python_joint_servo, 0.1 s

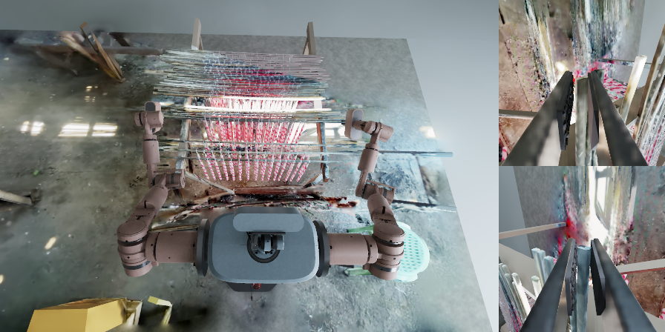R joints -54 71 101 -68 18 74 73, 705 -499 691, 57 -3 -82, -82 -1 -57, 11. L joints -132 -89 84 -69 3 76 -81, 709 523 719, 58 5 -82, 82 -7 57, 11. Camera -47 51 1908, 36 -1 -93, 1 -100 2
right.servo_j([-0.938, 1.236, 1.763, -1.195, 0.308, 1.293, 1.269])
right.gripper.move(0.011)
left.servo_j([-2.312, -1.561, 1.470, -1.206, 0.050, 1.328, -1.406])
left.gripper.move(0.011)

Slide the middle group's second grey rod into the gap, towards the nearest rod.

right.gripper.move(0.000)
left.gripper.move(0.000)
